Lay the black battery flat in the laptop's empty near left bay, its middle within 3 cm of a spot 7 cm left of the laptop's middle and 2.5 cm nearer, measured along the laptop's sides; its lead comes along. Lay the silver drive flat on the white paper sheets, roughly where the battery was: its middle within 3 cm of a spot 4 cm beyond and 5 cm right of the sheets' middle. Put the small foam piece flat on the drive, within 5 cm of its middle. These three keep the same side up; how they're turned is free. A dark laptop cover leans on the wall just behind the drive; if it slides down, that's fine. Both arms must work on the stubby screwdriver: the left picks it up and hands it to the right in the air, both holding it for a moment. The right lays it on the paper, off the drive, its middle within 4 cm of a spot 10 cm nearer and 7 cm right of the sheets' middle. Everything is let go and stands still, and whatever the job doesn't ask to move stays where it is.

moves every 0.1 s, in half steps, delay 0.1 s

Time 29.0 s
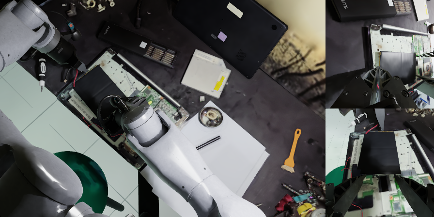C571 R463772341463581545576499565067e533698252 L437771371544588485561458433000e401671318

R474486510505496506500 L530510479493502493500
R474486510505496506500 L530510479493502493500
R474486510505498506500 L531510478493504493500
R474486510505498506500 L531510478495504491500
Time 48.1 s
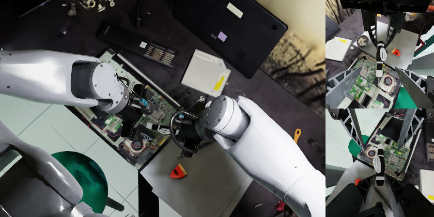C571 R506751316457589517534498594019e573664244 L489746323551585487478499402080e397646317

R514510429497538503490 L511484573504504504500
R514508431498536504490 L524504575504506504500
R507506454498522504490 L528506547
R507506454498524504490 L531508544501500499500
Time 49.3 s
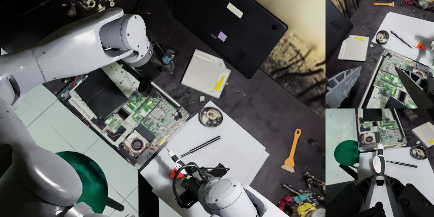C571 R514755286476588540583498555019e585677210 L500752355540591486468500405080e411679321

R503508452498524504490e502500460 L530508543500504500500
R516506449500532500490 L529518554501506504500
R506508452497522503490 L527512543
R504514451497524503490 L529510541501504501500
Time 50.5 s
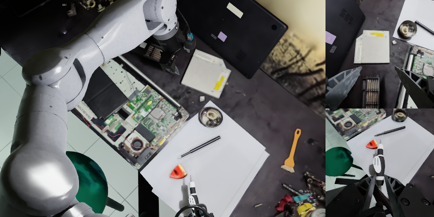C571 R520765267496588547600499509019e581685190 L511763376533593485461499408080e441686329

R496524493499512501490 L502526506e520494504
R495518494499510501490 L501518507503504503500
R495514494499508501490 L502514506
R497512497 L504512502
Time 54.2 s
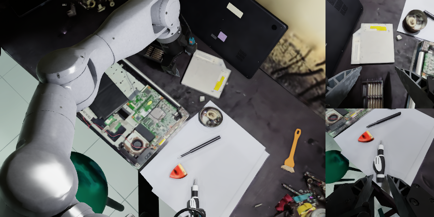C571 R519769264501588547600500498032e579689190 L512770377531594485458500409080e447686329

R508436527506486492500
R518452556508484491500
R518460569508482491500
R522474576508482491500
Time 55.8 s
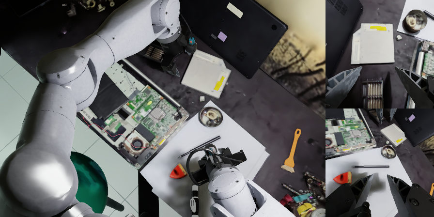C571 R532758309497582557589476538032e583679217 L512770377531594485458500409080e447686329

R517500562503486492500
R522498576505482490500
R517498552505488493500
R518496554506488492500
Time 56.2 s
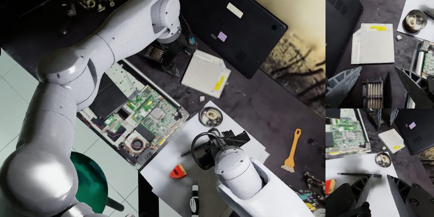C571 R536758320496581559584471546032e581675225 L512770377531594485458500409080e447686329

R516502560503484492500
R524498575505484490500
R515496553505488493500
R515498553506488492500
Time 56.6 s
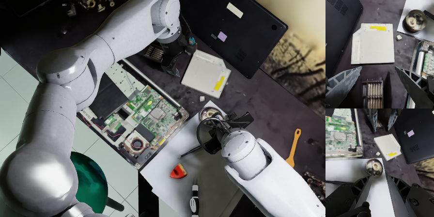C571 R539759332494580560577466553032e578672233 L512770377531594485458500409080e447686329

R516502563505484490500
R522500574505484490500
R515496553505488493500
R515502551503488492500
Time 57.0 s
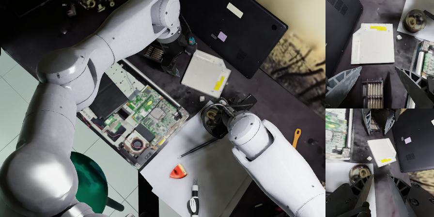C571 R543759344492578562570460560032e574671241 L512770377531594485458500409080e447686329

R516508560503484492500
R518506569505484490500
R512504550503488492500
R505520533503490495500
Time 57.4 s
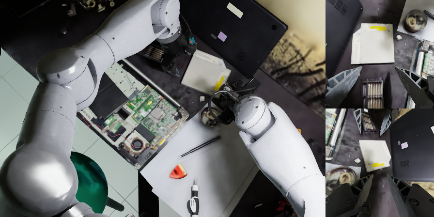C571 R546760355490577563561455565032e568671248 L512770377531594485458500409080e447686329

R502534520503490495500
R501538510500492494500
R498530510500494497500
R499524508501494499500
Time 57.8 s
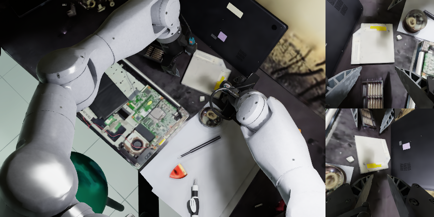C571 R547765359488576563556452568032e562674252 L512770377531594485458500409080e447686329

R500522506500494497500
R498518504
R496514504501498499500
R497514503501496499500
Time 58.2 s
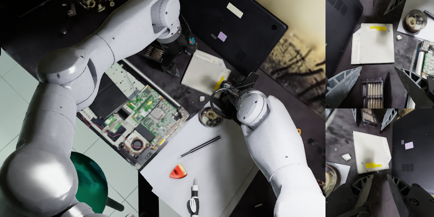C571 R547768360488576564553451569032e559677254 L512770377531594485458500409080e447686329

R499514501
R499514501499496499500
R496512501
R497508500
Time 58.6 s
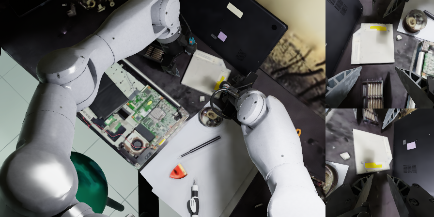C571 R548770361487576564551450570032e557678255 L512770377531594485458500409080e447686329

R496506498
R497504497
R497504497
R497504497
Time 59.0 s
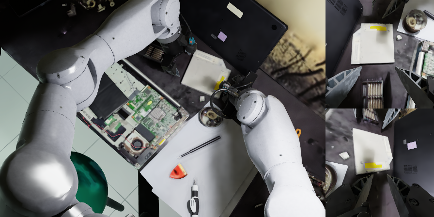C571 R547770361487576563551450570032e556679255 L512770377531594485458500409080e447686329

R497504497
hold
hold
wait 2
R503504497501500499467 L500504500500500500488
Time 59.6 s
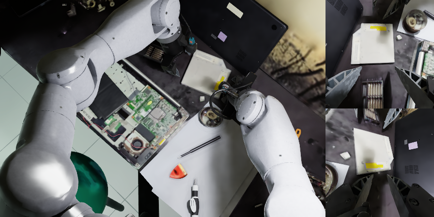C571 R547770361487576563551450570032e556679255 L512770377531594485458500409080e447686329

R504508496501500499467 L500510500500498500488
R506510498500500500481 L500512500500498500492
R507508499 L499512496
R504508499 L499512496
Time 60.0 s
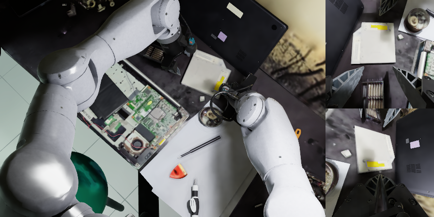C571 R548772360487576564551450570000e555680255 L512771378531594486459500409069e447686329

R501508499 L499512496497498500500
R504508499 L500512497
R504508499 L500512497
R503508497 L500510497500498500500
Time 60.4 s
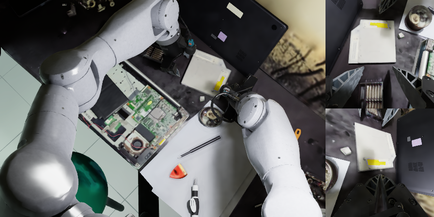C571 R549774360487576564551450570000e555681255 L512773377531594486460499409069e448687328

R500508500 L500510497
R501510501 L500512497
R501510501 L500512497
R500508500 L500510497
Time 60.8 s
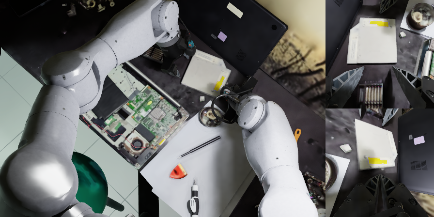C571 R549776360487576564551450570000e553682255 L512775377532594486460500408069e449687328

R499506501 L499510499
R500506503 L499510499
R500506503 L500510497
R500500500 L500500500
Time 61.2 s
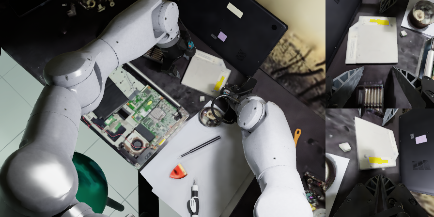C571 R549776360487576564551450570000e552683255 L512776377532594486460500408068e450688328

R500500500 L500500500
R501498501
hold
hold
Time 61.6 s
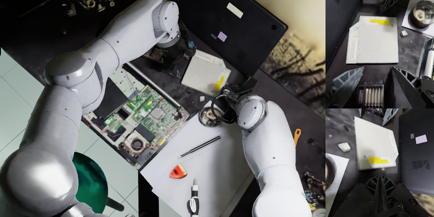C571 R549776360487576563551450570000e551683255 L512776378532594486460500408068e450688328

hold
L500502497
L500506500
L500508500
L500500500
L500500500
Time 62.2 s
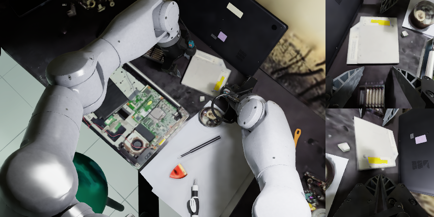C571 R549776360487576564551450570000e551683255 L512776378532594486460500408068e451687328

hold
hold
R496500501 L503500497
R490500504 L509500495
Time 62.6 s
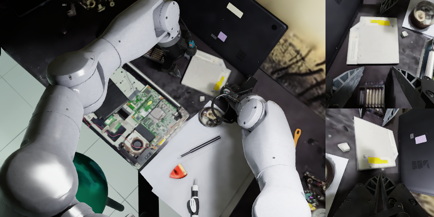C571 R549776360487576564551450570000e551683255 L513776378531594486460499408068e452688328

R484500506 L516500491
R478500509 L520502490
R478500506 L520500490
R480500504 L519500491
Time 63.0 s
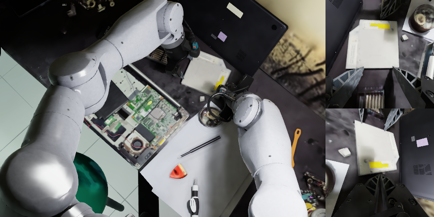C571 R546776361488576563551450570000e550683256 L515776376531594486461499408068e452688328

R479498503 L519500491
R474496501 L522498489
R467492502 L525490486
R463486503 L529484485
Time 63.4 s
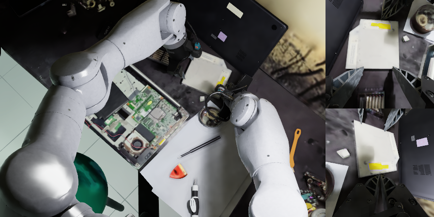C571 R546776361490577563551449569000e550683256 L516776376530595487461499408068e453688328

R457476506501494504500 L532470485498502494500
R451466508502494506500 L538458485499502493500
R451472508502494506500 L536466487499504493500
R451482508502494509500 L536478487498504491500
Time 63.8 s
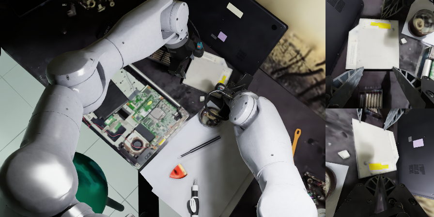C571 R547773361492577563551449569000e553680256 L516773376528595488462499407068e451687328

R450490507502494509500 L533484486498504491500
R450490507502492509500 L533484486498504491500
R450492507502492509500 L533484486498504491500
R450492507502492509500 L533484486498504491500
R451492506502492509500 L536484487498504491500
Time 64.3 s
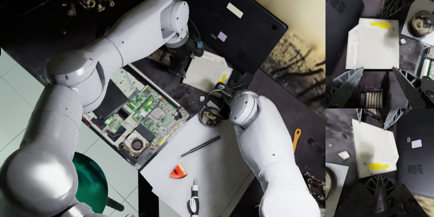C571 R547772361492577563551449569000e555679256 L516773376528595487462499407068e450687328

R451492506502494509500 L536484487498504491500
R452484500501496507500 L537478478498506491500
R452476491499498508500 L537474470498508491500
R452468479498500510500 L538470458498512491500
R455464468498502510500 L537466448498514491500
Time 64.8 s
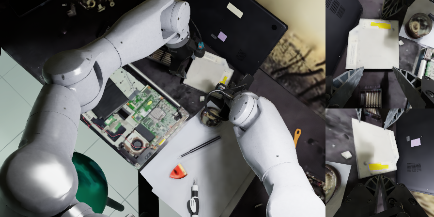C571 R547771358495579562554450568000e559677253 L517770373527595487460499409068e448687328

R458464452496504511500 L539468436498516491500
R461466441495506512500 L540470425496518490500
R460474464498502510500 L536478441495514491500
R461478465498502510500 L535484440496514493500
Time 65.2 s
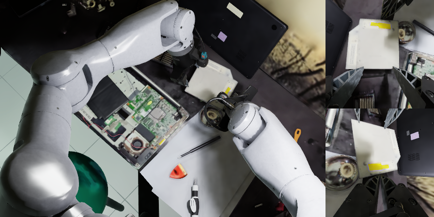C571 R548767347498581558560455566000e569672247 L519767365527595485452500412068e443687328

R463478450496508511500 L537486427496518493500
R465480445496508511500 L537486422496520493500
R465480445499508511500 L536488420495518494500e493496501
R468480443498510513500 L535490416495520494500e496496501
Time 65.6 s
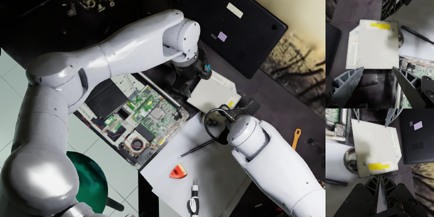C571 R548767334502584554567459562000e575671240 L521767355526595483445500417068e440688328

R469482447498508513500 L535488419495520494500
R473482449498508510500 L535488419495518494500
R472480444498510510500 L534492411495520494500
R472482450499510511500 L531492417495520494500
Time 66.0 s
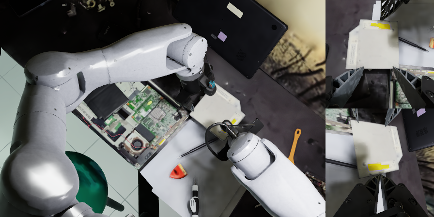C571 R549766320505587548574465557000e580671230 L524766343524595480436500423068e439687327

R475482450499510511500 L532492416495518494500
R479482446499512511500 L532490410495520494500
R479484452499510511500 L532492413495520494500
R482486452499510511500 L532492410493520495500
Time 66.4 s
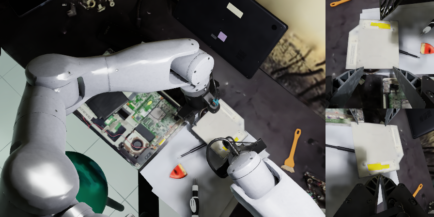C571 R549766307506590544581470550000e584672221 L526766332522595478429501430068e439689327

R483484448499512511500 L531494406493520495500
R483484454501512510500e512488465 L530494410493520495500
R485490462501510510500e510486475 L528498417493518495500e521504500
R488492471501508507500 L527502422493516495500e523504499
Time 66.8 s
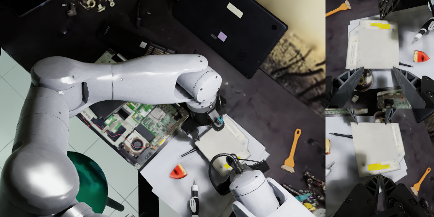C571 R549767294506592539587477543000e586672213 L529768321520595476423500437068e441690326

R487494477502508506500 L526500426493516495500
R485494484504506507500 L523498432495514497500
R486492491505504506500 L522496438493512495500
R486492499505504506500e503490497 L520496445492512497500
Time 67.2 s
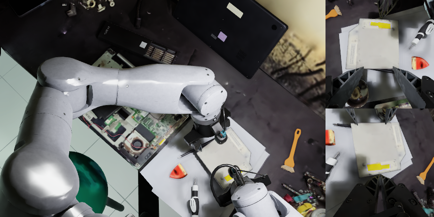C571 R550769287506593536590479539000e587671208 L531769315519595476419501441068e444691326

R484492503505502506500e502488506 L517498447492510497500
R487488512505500503500 L517498453493510495500
R486486515508500503500 L517498456493508495500
R485488513508500503500 L516498454492508497500
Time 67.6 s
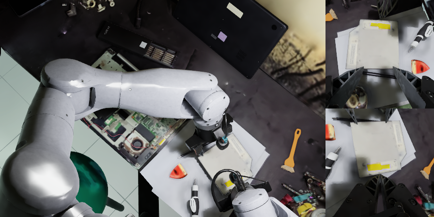C571 R550770283506594534591481536000e587670207 L532770312518595475418501443068e445691325

R485490513508500503500 L514498453492508497500
R485490513507500505500 L516498454492508497500
R485488513507500505500 L514496456492508497500
R485486519508500503500 L514494458493508495500
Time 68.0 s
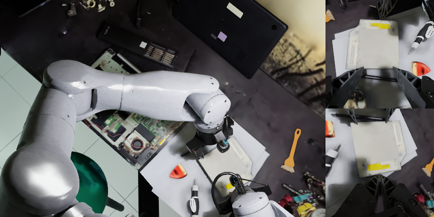C571 R550771282506594534592482535000e588670206 L532772311518595474417500444068e446692325

R484484522508500503500e502492511 L512492462493508495500
R484484522508498503500e501492513 L512490462492506497500
R486482526507496502500 L512490462492506497500
R486482526507498502500 L514490464493506498500
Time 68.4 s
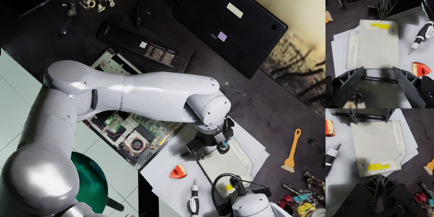C571 R549772281506594534592482535000e588670207 L532772310518595474417501445068e446692325

R486482526508498503500 L512490465493506498500
R487480528510498502500 L514490464493504495500
R487480528510498502500 L512490465493504495500
R486480526508498503500 L512490465492506497500
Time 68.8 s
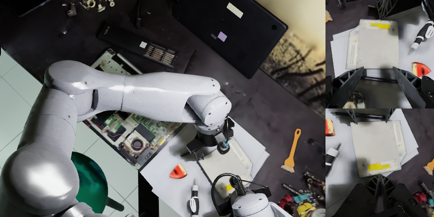C571 R550772281506594534592482534000e588670207 L532772310518595475417501445068e446692325

R486482526508498503500 L512490465492506497500
R486482526508498503500 L512490465492506497500
R487480528510498502500 L512490465493506495500
R487480528510498502500 L514490464493504495500
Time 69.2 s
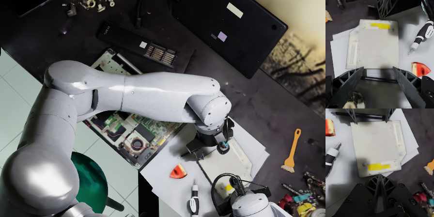C571 R549772281506594533592482535000e588670207 L532772310517595475416500445068e446692325

R487486528508498503500 L512494465492504497500
R486490526508498503500 L512498465492506497500
R486488526508498503500 L512496465492506497500
R484490525507498502500 L512498462492506497500
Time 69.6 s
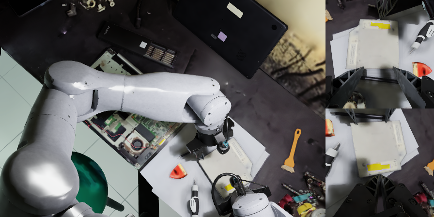C571 R549772281505594534592482534000e588670207 L532773310517595475417501445068e446692325

R486494526508496501500 L512500462492506497500
R484492525508496503500 L512498462492506497500
R486492523508498503500 L512498462492506497500
R487492525508498503500 L512498462493506495500
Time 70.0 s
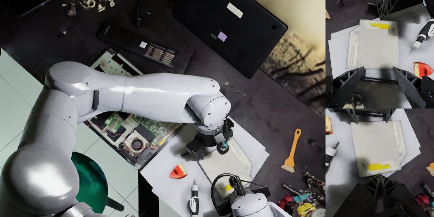C571 R549774281505594534592482535000e587671208 L532774310517595474416500445068e447693325

R487492525508498503500 L512500462493504495500
R484492525508498503500 L511500464492506497500
R484494525507498502500 L511500464492506497500
R484494525507498502500 L512502462492506497500
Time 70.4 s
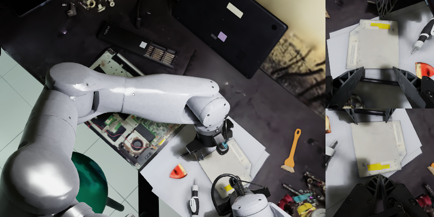C571 R550775281506594534592482535000e587671208 L532775310518595475417501445068e447693324

R500500500500500500500 L500500500500500500500
R500500500 L500500500
R500498500 L502500496
L502500496
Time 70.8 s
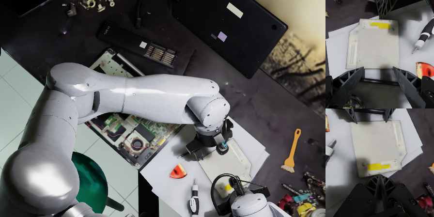C571 R550775281506594534592482535000e587671208 L532776310518595475417501445068e447693324

R501494499 L499496499
R503492495 L497492503
R508478491 L497480505
R511468488 L495468510
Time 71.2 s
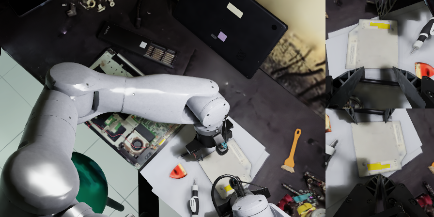C571 R550774280505594534592483535000e587671207 L532774310517595474416500446068e446693325

R510476494 L499476508
R506490498 L501490507
hold
hold
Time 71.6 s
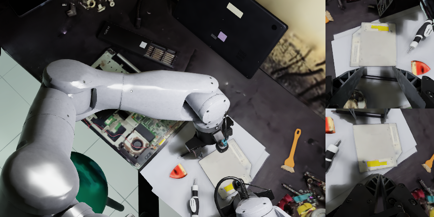C571 R551771279505594534592482535000e588669204 L532771311518595474416501445068e445691325

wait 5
R501488499 L499486501500500500464
R501478499 L497472505500500500464
R510460499 L497458524501504499476
R516448500 L495450539503510500494
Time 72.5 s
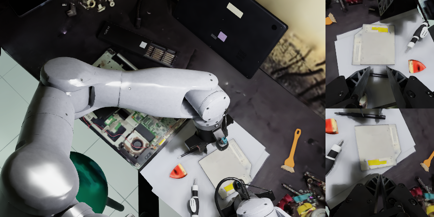C571 R551767278505594533592483535000e589666202 L531767313517595474416500446033e445689327

R524442500 L496462559506518500500
R528444499 L497478572507522502500
R530448500e506454479 L494490572507520502500
R534450499e503452479 L497494569507520502500e525464516
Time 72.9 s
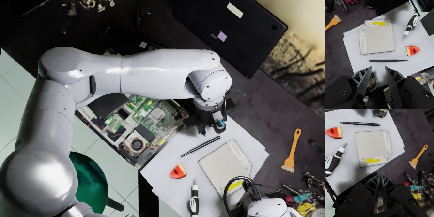C571 R556757277505594534592483535000e590659196 L529761325513596475409501459033e447684330

R541450498 L497500572507522502500e530464516
R543454497 L497500575508522503500
R543456497 L496504571508522503500
R543456497 L497508566507522502500
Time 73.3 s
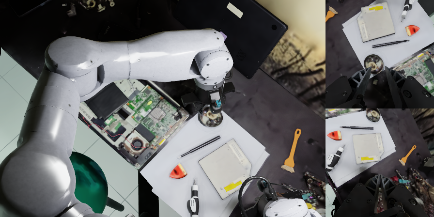C571 R563748276505594534592483535000e590652191 L528761340507597478403502475033e452679332

R540460500e497462479 L496510562504520502500
R527474500e498466491 L499508541503512503500e528480505
R524476500 L500518524504510502500e525484502
R521476500 L500526518504512502500
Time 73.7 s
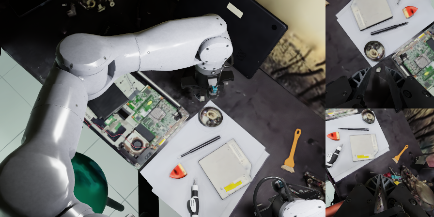C571 R568742275505594534592483535000e589647187 L528763349504598480401501486033e457677332

R523478499 L498528515503510503500
R518484500 L501524510501508501500
R516488500e497478500 L500522506501508501500
R514490501e498474504 L498518504501506501500
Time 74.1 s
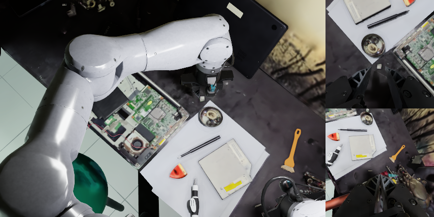C571 R571739275505594534592483535000e588645185 L527767352502598481400501491033e461677332

R513488502 L500514503501506501500e511494501
R510490502 L500514503e511492501
R508492501 L501510504503504500500
R510492499 L501510504501504499500
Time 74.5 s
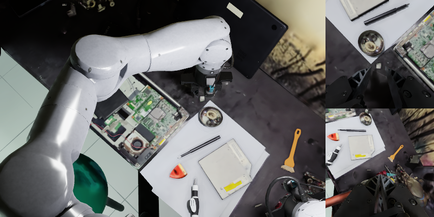C571 R572737275505594534592483535000e588641185 L527770353501598482400500494033e463676331

R510492502e497480505 L500510503500506500500
R507496502e499480508 L499508501
R505496503 L500506497
R504498502 L500504497
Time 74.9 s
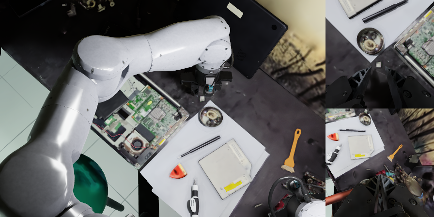C571 R573736274505594534592482535000e588639185 L527770353501598482400500496033e463676331

L500504497
hold
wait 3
L501506499500498500500
L502512496501496501500
